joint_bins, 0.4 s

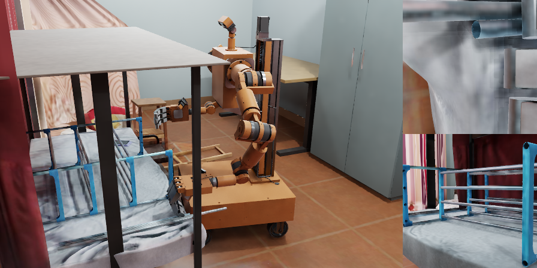R joints 54 -69 -85 -94 19 -27 90, 321 -323 216, -5 99 12, -59 -12 80, 114, tips -130 -31 146, -225 -161 109, -204 -194 105, -174 -219 94. L joints -91 -26 -14 95 84 -78 27, 377 533 34, -8 -24 -97, 63 74 -23, 36, tips -134 61 127, -131 103 125, -106 129 125, -86 156 107. Torso joints 358. Base. Camera 582 2129 964, -17 -92 -34, -98 18 0

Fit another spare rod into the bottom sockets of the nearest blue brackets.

128 128 128 128 128 128 128 254 128 128 128 128 128 128 128 128 128 128 128 128 130 128 129 129 129 126 128 72 128 128 128 128 128 128 128 128 128 128 128 128 128 128 128 128
